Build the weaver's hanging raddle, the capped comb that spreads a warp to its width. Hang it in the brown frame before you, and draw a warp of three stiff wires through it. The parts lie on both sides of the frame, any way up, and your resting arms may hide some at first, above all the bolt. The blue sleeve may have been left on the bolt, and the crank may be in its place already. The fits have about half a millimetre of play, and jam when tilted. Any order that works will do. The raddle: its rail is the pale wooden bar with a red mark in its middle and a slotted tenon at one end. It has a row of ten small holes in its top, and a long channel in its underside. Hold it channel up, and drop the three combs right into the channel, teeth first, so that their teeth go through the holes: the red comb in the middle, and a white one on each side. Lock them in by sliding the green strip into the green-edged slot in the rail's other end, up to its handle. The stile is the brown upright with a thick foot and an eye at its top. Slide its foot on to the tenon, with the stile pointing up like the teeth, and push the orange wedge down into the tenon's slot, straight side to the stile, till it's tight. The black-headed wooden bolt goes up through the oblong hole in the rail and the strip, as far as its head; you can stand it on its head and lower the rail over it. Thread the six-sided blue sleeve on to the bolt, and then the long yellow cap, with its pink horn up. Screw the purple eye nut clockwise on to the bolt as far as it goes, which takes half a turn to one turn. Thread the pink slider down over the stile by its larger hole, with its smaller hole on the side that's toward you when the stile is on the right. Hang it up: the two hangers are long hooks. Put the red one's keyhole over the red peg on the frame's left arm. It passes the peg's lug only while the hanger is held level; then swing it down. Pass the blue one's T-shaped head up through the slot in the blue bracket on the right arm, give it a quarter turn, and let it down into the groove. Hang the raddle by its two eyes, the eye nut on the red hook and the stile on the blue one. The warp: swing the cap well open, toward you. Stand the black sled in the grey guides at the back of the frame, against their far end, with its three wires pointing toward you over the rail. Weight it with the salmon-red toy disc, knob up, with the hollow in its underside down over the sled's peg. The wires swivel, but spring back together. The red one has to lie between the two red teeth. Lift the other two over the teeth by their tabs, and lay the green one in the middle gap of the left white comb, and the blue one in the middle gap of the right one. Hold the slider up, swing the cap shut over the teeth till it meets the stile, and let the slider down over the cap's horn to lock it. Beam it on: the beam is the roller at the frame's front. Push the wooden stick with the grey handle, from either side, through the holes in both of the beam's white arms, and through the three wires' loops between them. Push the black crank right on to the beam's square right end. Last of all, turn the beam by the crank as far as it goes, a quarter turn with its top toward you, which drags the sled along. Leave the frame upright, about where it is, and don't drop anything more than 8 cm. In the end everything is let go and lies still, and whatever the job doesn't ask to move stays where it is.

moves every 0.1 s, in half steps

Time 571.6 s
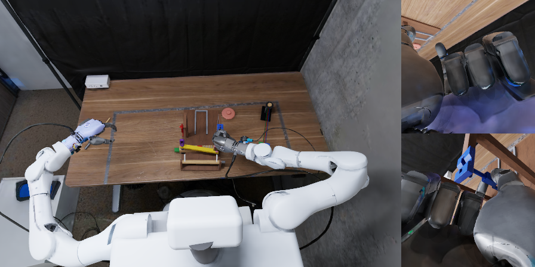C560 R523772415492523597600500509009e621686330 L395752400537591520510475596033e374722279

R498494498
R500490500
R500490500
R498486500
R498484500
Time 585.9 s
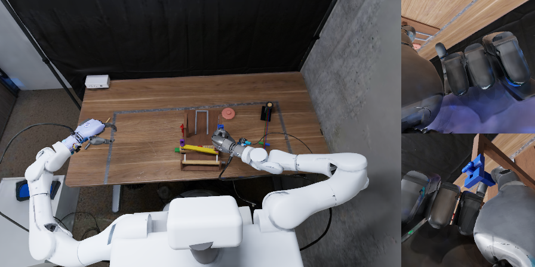C560 R524769415505517598600499495009e621687331 L395752400537591520510475596034e374722279

R498506496498530500493
R498508496500528500493
R498510496500516500493
R498514494
R500508498
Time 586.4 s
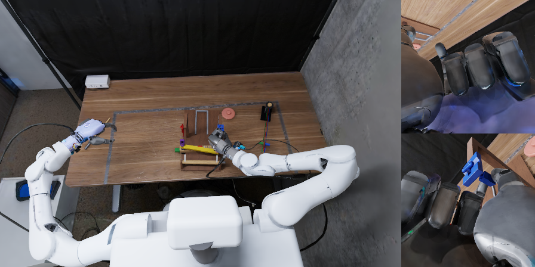C560 R523770415520517597598499480009e617689338 L395752400537591520510475596034e374722279

R500508498
R500506498
R502506498
R502506498
R502506498
R502506498
R502506498
R502506498
R502504498
R502504498
R502504496
R502504496
R502502498
R500500500
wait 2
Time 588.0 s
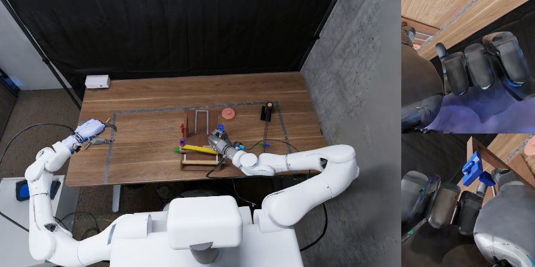C560 R523770415520517597598499480009e617689339 L395752400537591520510475596034e374722279

R502502500500500500514
R502502500500500500508
hold
hold
hold
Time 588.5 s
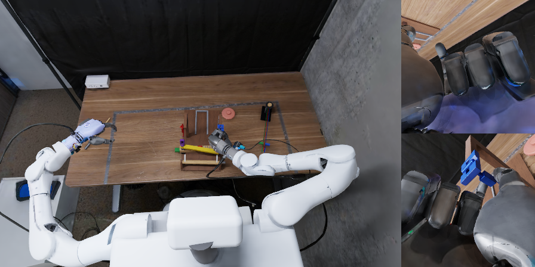C560 R523770415520517597598499480014e617689338 L395752400537591520510475596034e374722279

hold
R500494500500500500508
R500492500500500500508
R498492498
R498496498
hold
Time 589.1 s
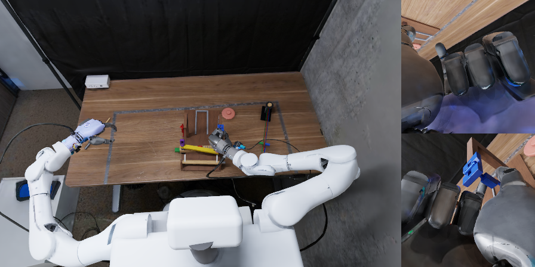C560 R523770415520517597598499480020e618689338 L395752400537591520510475596034e374722279

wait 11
R497496480
R492494458
R482498453490506504500
R476500461480512509500
R473498477477514513500
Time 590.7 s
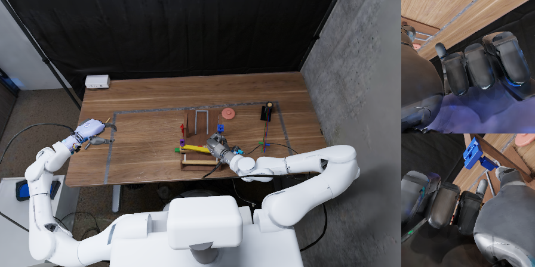C560 R522770407525525594597500475020e617689338 L395752400537591520510475596034e374722279

R477500487475518515500
R486504491475522517505
R490504492475522517505
R498508490475522517500
R502508490477524517500
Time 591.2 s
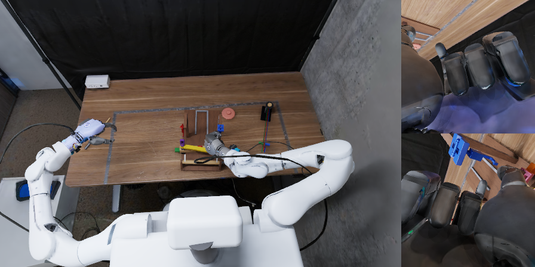C560 R520772403537552577588505454024e615688342 L395752400537591520510475596034e374722279

R511510488477526517500
R515512489479526517500
R519512489481526519500
R521516489481526519500
R524516491481528519505
